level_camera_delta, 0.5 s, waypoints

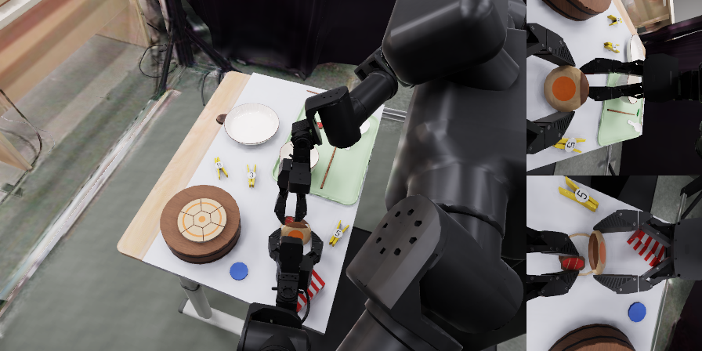R 70 877 475, -4 94 -35, -99 0 11, 26. L 83 869 426, 10 49 87, 99 0 -11, 77. Camera 909, 0 82 58, 100 0 0

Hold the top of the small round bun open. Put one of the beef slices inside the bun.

R498504495501500500515 L500500502500500499494
